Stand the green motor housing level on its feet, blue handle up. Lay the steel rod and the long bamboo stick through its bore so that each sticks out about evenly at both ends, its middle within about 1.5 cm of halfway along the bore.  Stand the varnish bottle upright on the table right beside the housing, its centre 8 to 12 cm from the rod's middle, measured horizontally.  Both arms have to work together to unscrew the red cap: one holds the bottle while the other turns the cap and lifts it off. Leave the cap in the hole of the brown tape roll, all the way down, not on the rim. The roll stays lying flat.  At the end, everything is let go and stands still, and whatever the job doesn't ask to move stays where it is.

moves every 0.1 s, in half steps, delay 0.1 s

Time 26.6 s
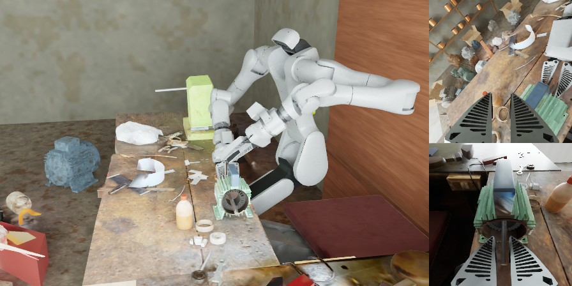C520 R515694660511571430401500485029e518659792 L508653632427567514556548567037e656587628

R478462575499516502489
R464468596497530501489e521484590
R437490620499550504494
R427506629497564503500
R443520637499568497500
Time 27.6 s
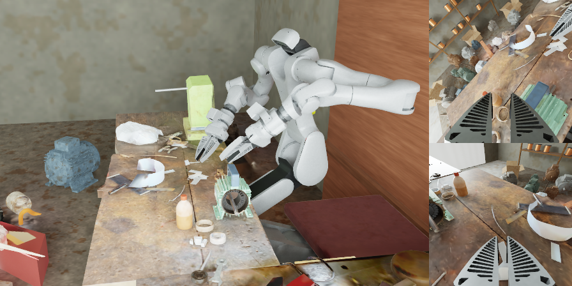C520 R481687717444565448430498572018e566654822 L508653632427567514556548567037e656587628

R444518618497560497500e597486483
R440518617498558499500
R441520613498554499500
R443522609498552499500e560522415
R441522608498552499500e549532390
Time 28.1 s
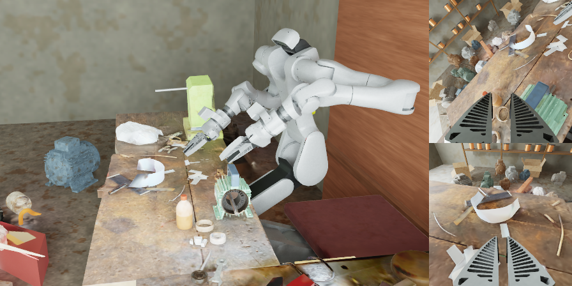C520 R465691746426564480473499596018e584654813 L508653632427567514556548567037e656587628

R446524604497550497500
R442522605499550497500
R442520605501550498500e484534382
R441518602498548499500e474530370
R443520601496548499500
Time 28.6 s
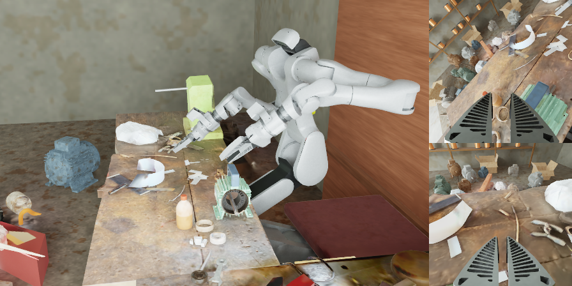C520 R452698772426566512516499599018e587661789 L508653632427567514556548567037e656587628

R465510558498530499500
R486500514499510502500e487504466
R496498505
hold
hold
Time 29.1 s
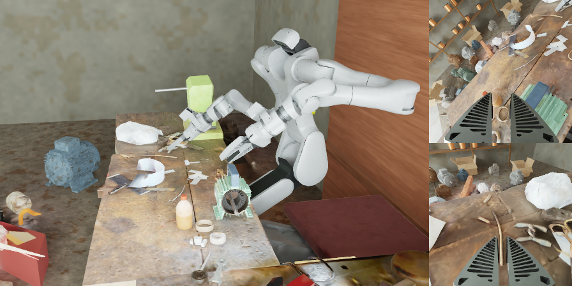C520 R447699780428566521528500596018e583663776 L508654632427567514556548567037e656587628

hold
R494506504501500498500
R485512505
R480518503498496499500
R480522502e493500478
R486522504e499498472
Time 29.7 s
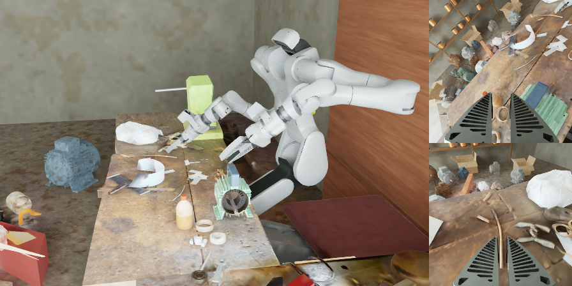C520 R444703781428566520527500596018e581664776 L508654632427567514556548567037e656587628

R494526498
R496518501
R497512501
R504508499e507496487
R508508496e512494485
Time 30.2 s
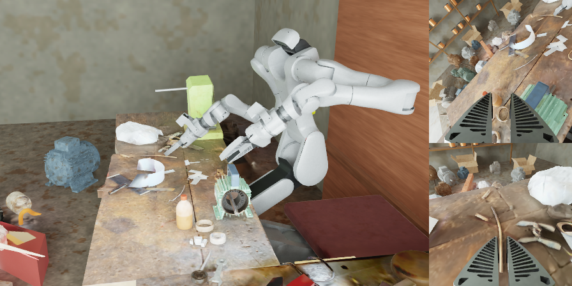C520 R443707781428567520527500596018e582663774 L508654632427567514556548567037e656587628

R513508492
R512506496
R511506498
R512506496
R512506496
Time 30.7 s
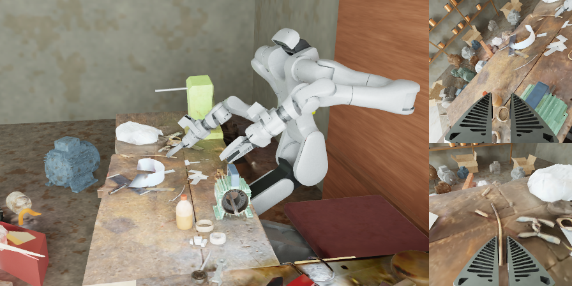C520 R446708780428566520527501596018e586662773 L508654632427567514556548567037e656587628

R514508496
R510508495501498498495e509496493
R508508496501498496495e503498491
R506508496501498496495
R505508493501498498495
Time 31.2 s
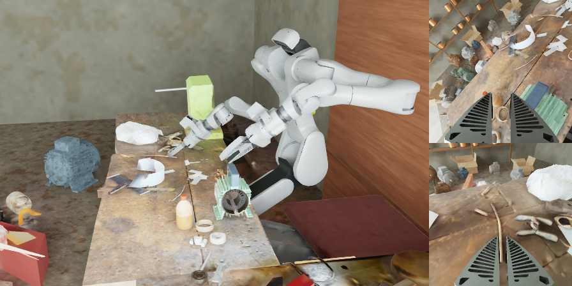C520 R447708780428566520527500596012e588661772 L508654632427567514556548567037e656587628

R506508496501498498495
R505506498501498498495
R505506498499498497495
R505504498
R505504498
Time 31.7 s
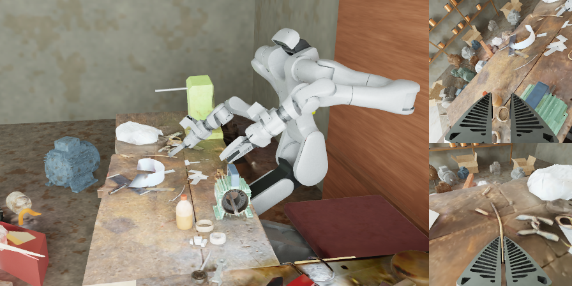C520 R447708780428566520527500596004e588661772 L508654632427567514556548567037e656587628

R503506497
R503506499501500498509
R503504499
R503506499
R503506499
R503506499
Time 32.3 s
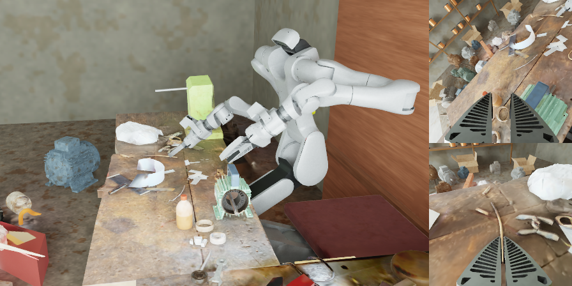C520 R447708780428567520527500596004e587661771 L508654632427567514556548567037e656587628

R503506499
R503506499
R503506499
R503492499
R503478499
R501448496
R497422501
R509412480499486502500
R523412459499474502500
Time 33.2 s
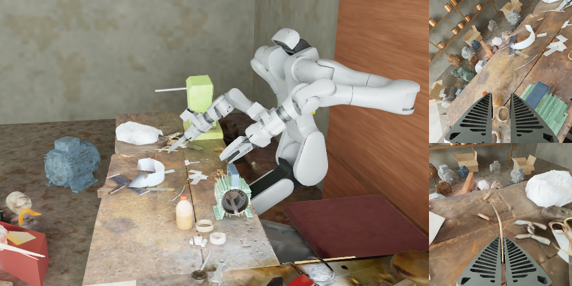C520 R449696778428568517523500597004e585661772 L508654632427567514556548567037e656587628

R552440431499456502500
R570462414504442501500
R587484408506436500500
R590492407504434499500
R591494403503434499500
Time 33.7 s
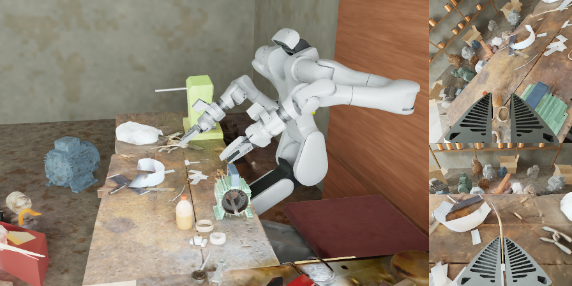C520 R466686755428566481475501597004e588657797 L508654632427567514556548567037e656587628

R591494403503434499500e497416679
R586498405504436501500e471410668
R587504403504436499500
R579508409503438499500
R569508412502442501500e409452578
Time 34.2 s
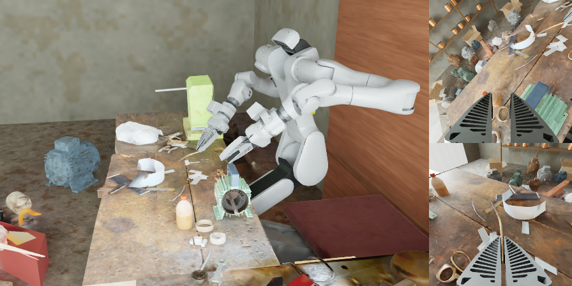C520 R487685729450567445427501569004e582641831 L508654632427567514556548567037e656587628

R566512415502444501500e393462564
R566514415502444501500
R557512416501444503500
R551510416501446504500
R544508418500446506500
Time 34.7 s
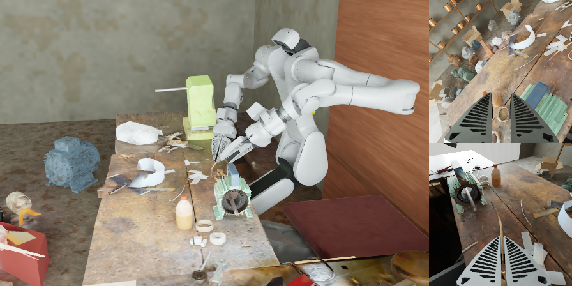C520 R506689707483567428404504526004e557635841 L508654632427567514556548567037e656587628

R537504418499446508500
R499494453500470511500
R470484483500490511500e458506485
R484494498
R494500500
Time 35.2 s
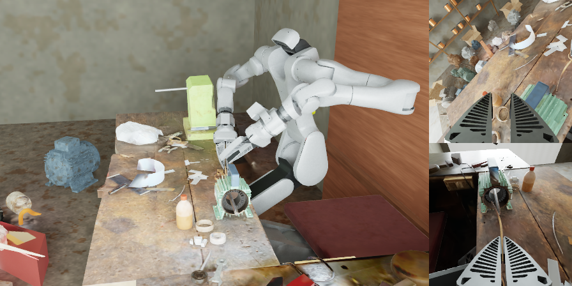C520 R511690697499567426400501503004e536635838 L508654632427567514556548567037e656587628

R496500501
hold
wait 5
R500502494
R500504487500502500500
R499504468499504502500
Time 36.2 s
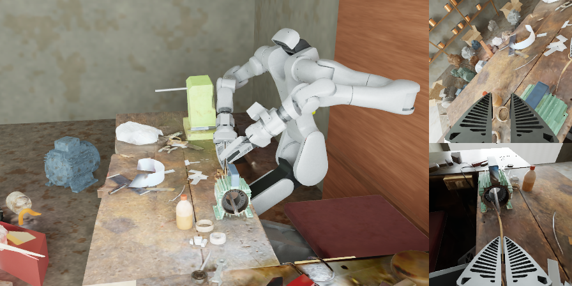C520 R511691696498567426400501503004e535639834 L508654632427567514556548567037e656587628

R499504453499504502500
R497494435
R497490425
R496486420
R496486420
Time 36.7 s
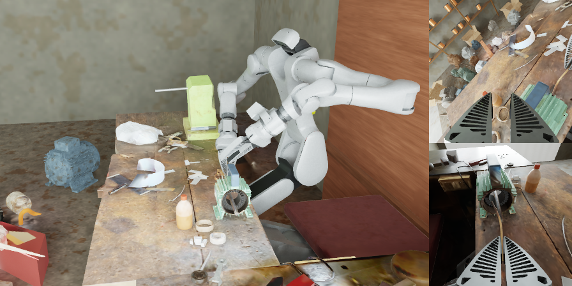C520 R513693682497568427400501505004e531653818 L508654632427567514556548567037e656587628

R500488422e470536415
R504490421e471526420
R502492429
R505494432
R509500444
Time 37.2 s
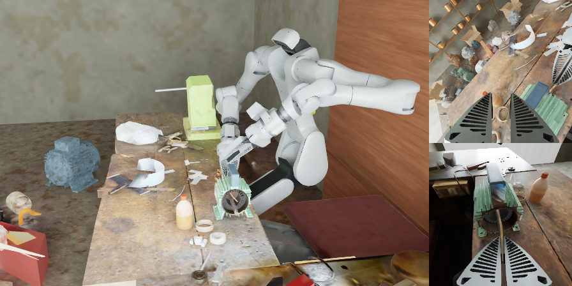C520 R515693665497568426400500505004e526661799 L508654632427567514556548567037e656587628

R508502452e477498469
R508504460e471492481
R498500463
R502498477
R504496489
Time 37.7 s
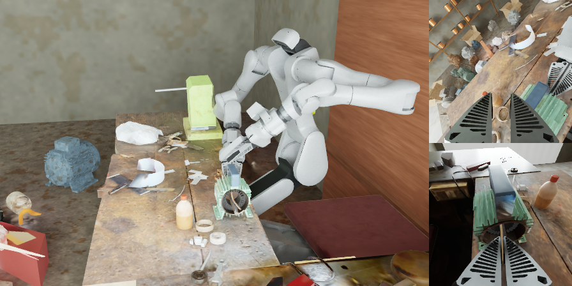C520 R516695656497568426400500505004e523662791 L508654632427567514556548567037e656587628

R499496496
Re495496507
hold
hold
hold
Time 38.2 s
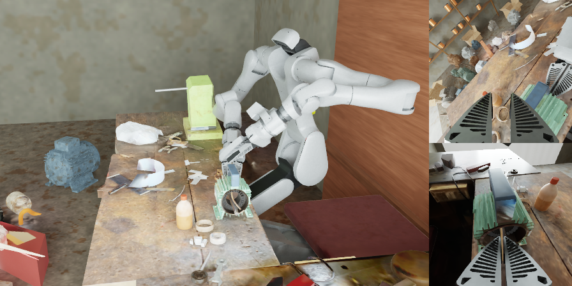C520 R516694656496567426400500505004e523661790 L508654632427567514556548567037e656587628

hold
R502502501498500499514
R502502501500500500514
R498500499500502500509
hold
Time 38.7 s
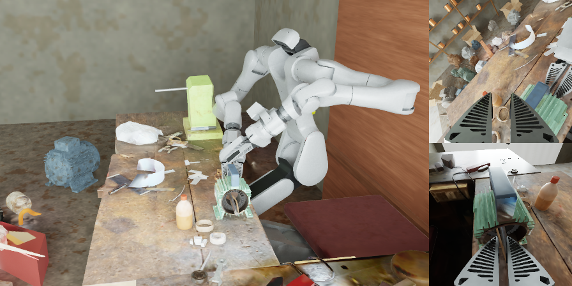C520 R517695656496567426400500505017e523661791 L508654632427567514556548567037e656587628

hold
hold
hold
R498492506
R497488514
R499478532e474482527
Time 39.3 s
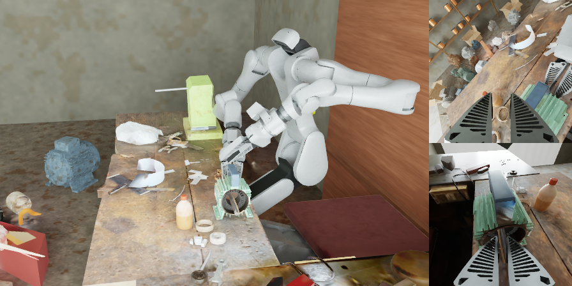C520 R516693656496566425400501506017e521660792 L508654632427567514556548567037e656587628

R497470544e466476537
R465460541499498504540
R449458537497496503540
R421474513493494502540
R400490488489492502535e448438558
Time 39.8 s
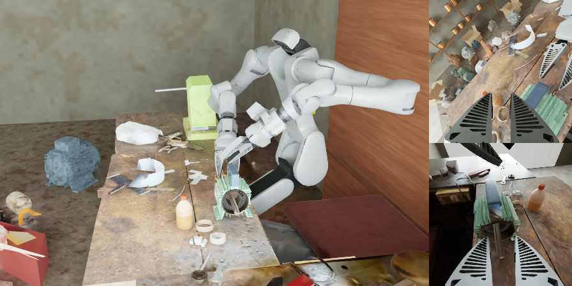C520 R509684664500564423400502502064e513653801 L508654632427567514556548567037e656587628

R382500480489494502524e454446541
R379498477489494502509
R389498467487492502500
R398498458487492502500
R417500441489494500500
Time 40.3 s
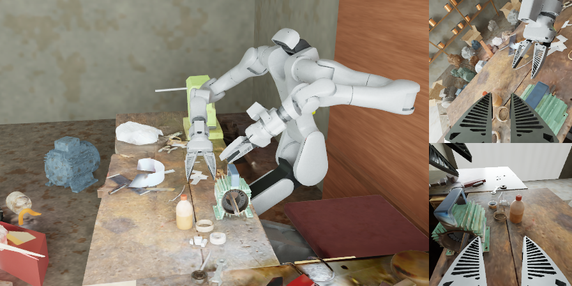C520 R482684656505555417400501494087e504645803 L508654632427567514556548567037e656587628

R436500422489494500500
R461500412489492500500e487520415
R475502409489494500500e494520413
R489504405492494499500
R493506406492494499500
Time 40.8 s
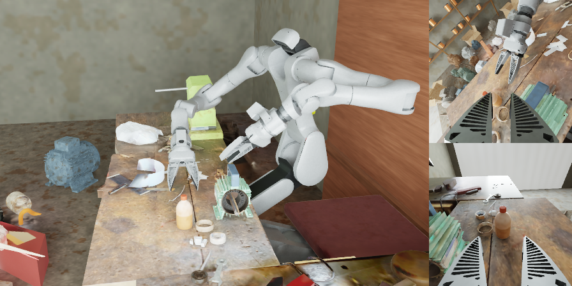C520 R472687637510549413401501489087e501648788 L508654632427567514556548567037e656587628

R495498441494496500500
R501496479
R501498496
hold
hold
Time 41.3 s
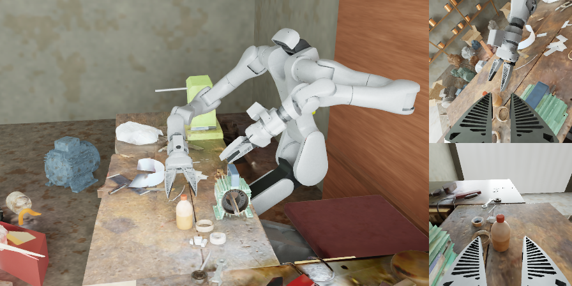C520 R471686629511546412401501488087e500648779 L508654632427567514556548567037e656587628

R503504491
R505508485
R506510470501500503500
R508514460
R509518450
R508520448501498503500
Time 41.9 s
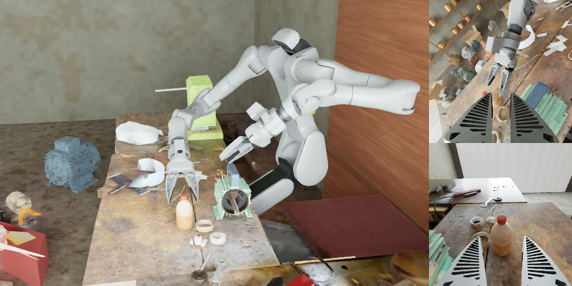C520 R473691622511547412401500488087e501648772 L508654632427567514556548567037e656587628

R508522446
R509520444
R508516458
R506508472
R502502488500500500460
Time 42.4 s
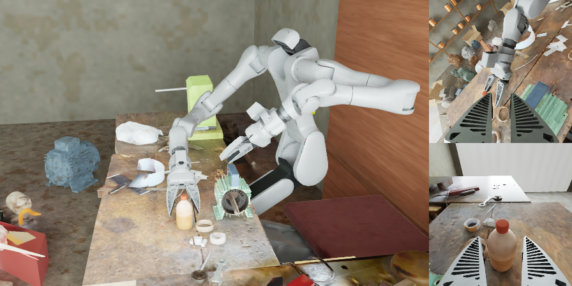C520 R474696611511547413401499487087e503648762 L508654632427567514556548567037e656587628

R504500495500500500460
R501500498500500500460
R501500498500500500460
R500500500500500500460
R500500500500500500460
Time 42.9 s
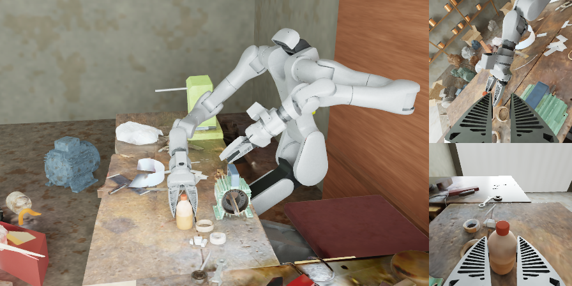C520 R474696611511547413401499487061e503648761 L508654632427567514556548567037e656587628

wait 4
R500492500
R500484500
R499466504501500503490
R497450509500502506490
R493452527503502522490
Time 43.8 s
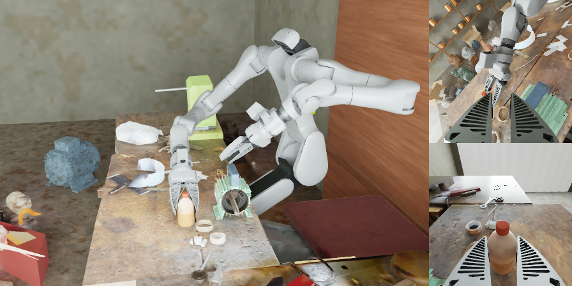C520 R475690611510548413401497487061e501647764 L508654632427567514556548567037e656587628

R495466545506500536490
R495478556508500543490
R495486557510500544490
R495488557510500544490
R495484557508502543490e496498547
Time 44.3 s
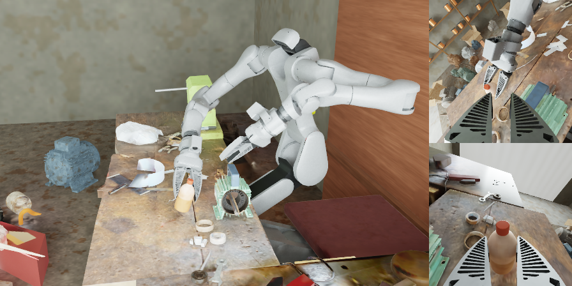C520 R475684623492554416408463485061e498646776 L508654632427567514556548567037e656587628

R495484556508502543490e499498544
R499490557508500543490
R499488557508500543490
R491482556508502545490
R493486533505502527490
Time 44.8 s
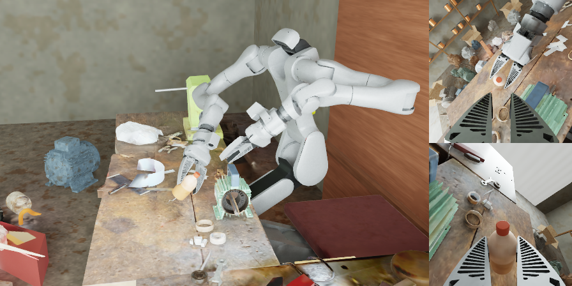C520 R475681637470553420430431481061e497644785 L508654632427567514556548567037e656587628

R492490510502502507490
R491492501
R496496501
R496496501
R496496501
R496496501
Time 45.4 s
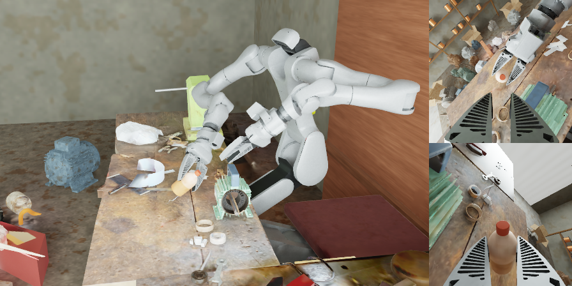C520 R475680638468552421432429481061e496643786 L508654632427567514556548567037e656587628

hold
hold
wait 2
L490506503
L480512508
L461522516
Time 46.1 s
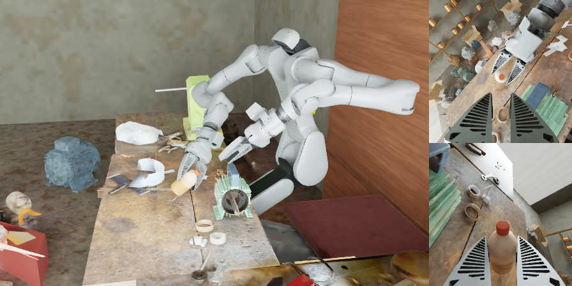C520 R474680638468552421432429481061e496643786 L507655633427567514556548567037e652587625

L443530523
L437532529501502498500
L437532529
L441532522
L447530519
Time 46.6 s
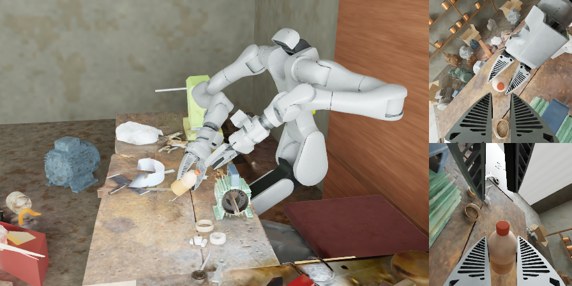C520 R474680638468552421432429481060e496643786 L493664639427567514557547568037e637588613

L453530513
L456530510
L468522506
L477510505
L489502502500500500495
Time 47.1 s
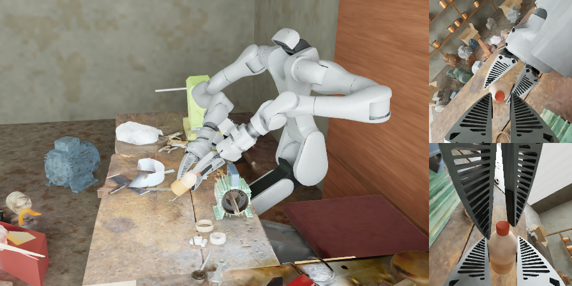C520 R474680638468552421432429481060e496643786 L484671641428568514557547567037e625587607

L495498502500500500495
L498498499499500502490
L499498497499500502490
L498498499502500501490
L499498502502500501490
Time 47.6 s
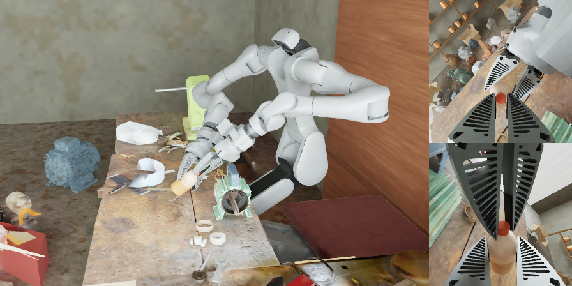C520 R474680638468552421432429481060e496643786 L483671641427567514557547567020e623587607

L499498502500500500490
L500498500500500500491
L500498500500500500495
L499500502500500500495
L499500502500500500495
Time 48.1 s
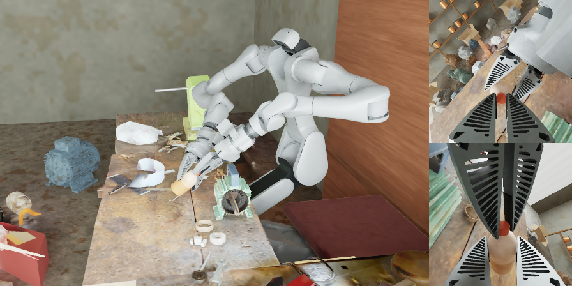C520 R474680638468552421432429481060e496643786 L483671641427567514557547567019e623587607

L500500500500500500505
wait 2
L500500500513490498500
L500500500525478496500
L500498500543460492500
L498498499557448488500
L499498497563442488500
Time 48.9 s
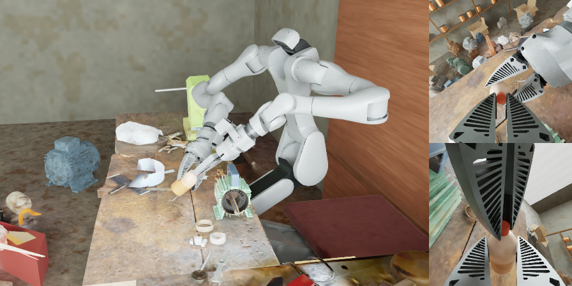C520 R474680638468552421432429481060e496643786 L484671641427567514537521591020e624589607

L499498497564440486500
L499496497563442488500
L499498497563442488500e511530504
L499498497562442488500e513532505
L496492494559446489500
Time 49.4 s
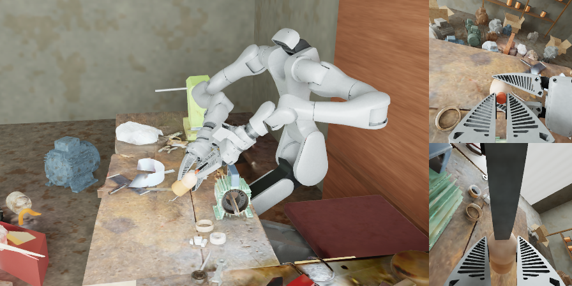C520 R475681639468553421431430480060e496643786 L484671642428568514484463592020e625593607

R499496497 L498494493547454493500
L500496494538462494500
L502496494520480497500
L502496494506494500500
L503500497
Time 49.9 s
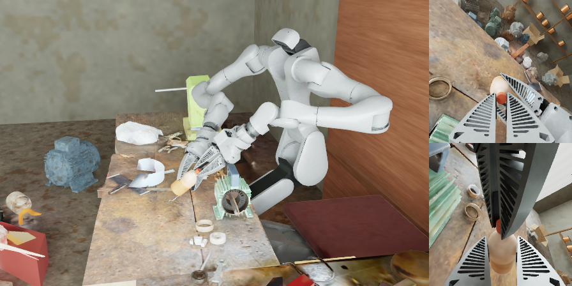C520 R474680639468552421432429481060e496643786 L484670642427567515461442571020e628596608

L501500496
hold
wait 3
L505498498
L510494497
R503506510500498494490 L519484494
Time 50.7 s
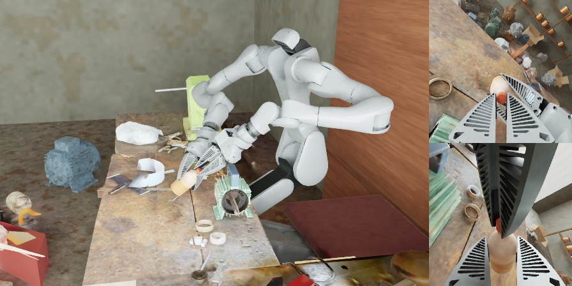C520 R474680638468552421432429481060e496643788 L485669641427567515461441571020e629596609

R506508519498496487490 L526478492
R511514540497494471490 L527500478489516494500
R518522557496492458490 L523524459478532490500
R515526565497492454490 L514542443470538488500
R514530569497492454490 L505548443469542487500
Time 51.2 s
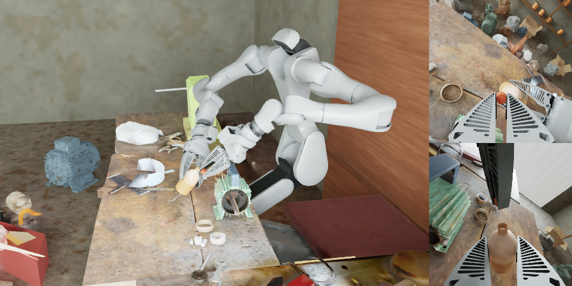C520 R479682647488556418417450478061e498641799 L490671634433572518472453584020e628594609

R514528569497492454490 L500550445470540488500
R514528569497492454490 L499552449472536488500
R520526558496494456490 L499552453474534489500e441484486
R527526550497494459490 L501552456475532491500e445486489
R538522530498496470490 L489538452476530496500
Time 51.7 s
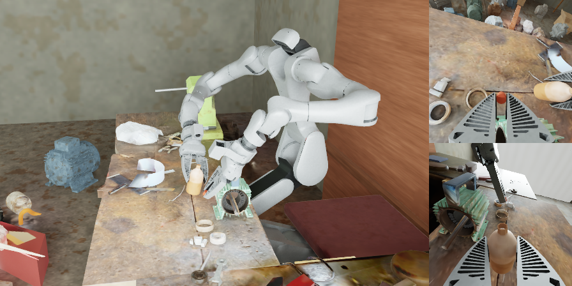C520 R485688662517552416405485472061e502639811 L491685621447583520499476597020e614589604

R540518512497498478490e522520504 L495548460479528493500
R547514498497496484490e520524497 L497552461479528493500
R552514491498498489490 L476524449477528498500
R551510486499498491490 L463490461483516505500
R552510484499498491490 L459466477491506507500e498526495
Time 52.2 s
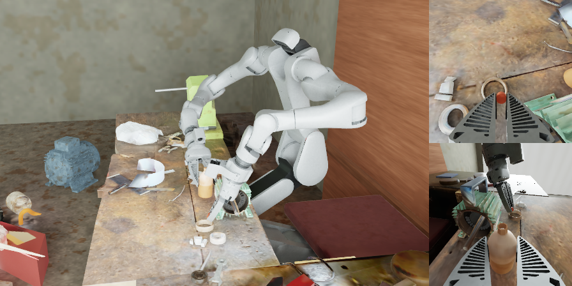C520 R494691662524548416405496470061e506641812 L494700614459589518518489598020e605590602

R533508490500498494490 L481482493e505526498
R518504498 L487486502
R506502500 L494492498
R506502502
R506502502
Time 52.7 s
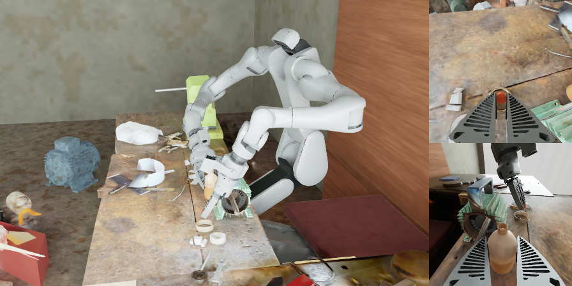C520 R498692660526547416405498470060e507643811 L491697612457589516520492598020e604593601

R506502502
R506504502
R504502501
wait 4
R500502500 L500506500
R500504500 L499512502
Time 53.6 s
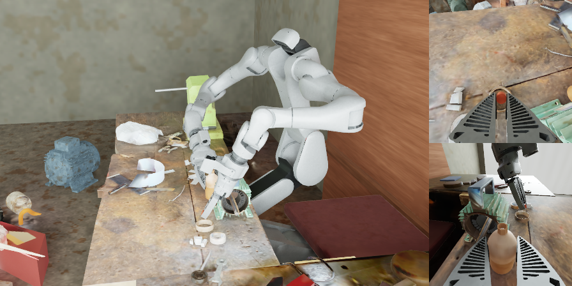C520 R499692660526547416405499470060e507643811 L491697612457589516520492598020e604594601

R500510500 L497522503e504544499
R498514499500502500490 L493524502e506554500
R499510497 L490518509
R499508497 L494516504
R497506497 L494516500
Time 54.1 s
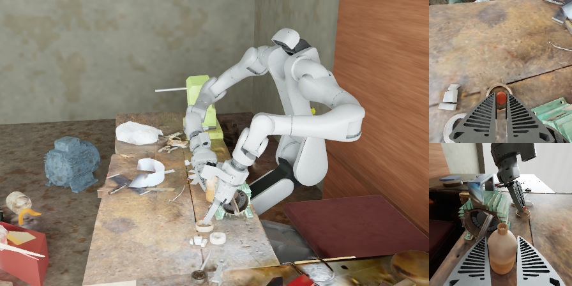C520 R500695661526548416405500470060e508644811 L492704613458589516521492598020e604601601

R497504497 L494518500e503528503
R497502497 L492508497e503524503
R497500497 L495500502
R499498497 L496496499
R499498497 L496498499
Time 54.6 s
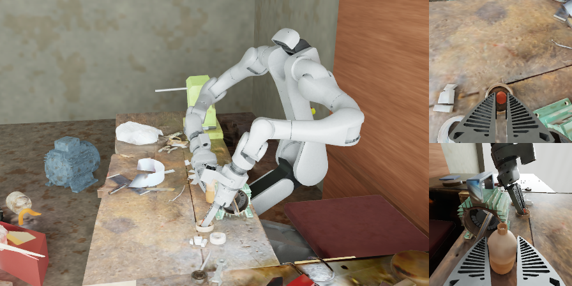C520 R500696661526548416405500470060e508644811 L491706613457589516521492598020e604604602

R497498497
hold
hold
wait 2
R500500500500500500514 L501500498500500500514
R500500500500500500514 L500500500500500500509
